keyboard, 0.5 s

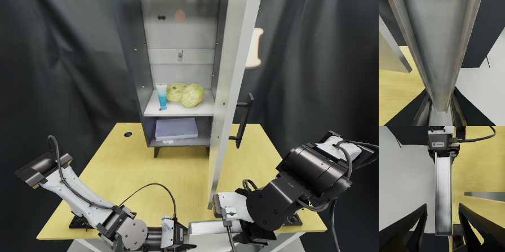R 110 429 134, -49 87 -3, -7 0 100, 60. L 9 548 134, 96 26 6, 5 3 -100, 31. Camera 723, 0 61 79, 100 0 0

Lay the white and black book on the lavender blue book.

R> d38 r26 w5 k7 q11 l2 L> a20 f1 w2 q1 j1 x31
